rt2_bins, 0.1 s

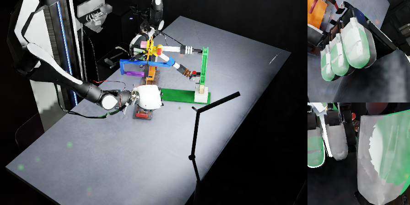R 389 -21 51, -51 74 -44, -82 -57 0, 48, tips 32 109 74, 34 36 80, 22 75 8, 38 73 -4, 53 71 -16. L 286 176 42, 72 -27 -64, -35 -94 0, 0, tips 28 -85 74, 26 -59 76, 19 -74 16, 36 -73 4, 52 -73 -7. Camera 999 -866 1044, -40 59 -70, 83 56 0

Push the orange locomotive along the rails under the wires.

0 128 128 128 128 128 128 110 128 128 128 128 128 128 128 128 128 128 128 128 128 128 128 131 123 128 128 128 128 255 128 128 128 128 128 128 128 128 128 128 128 128 128 128 128
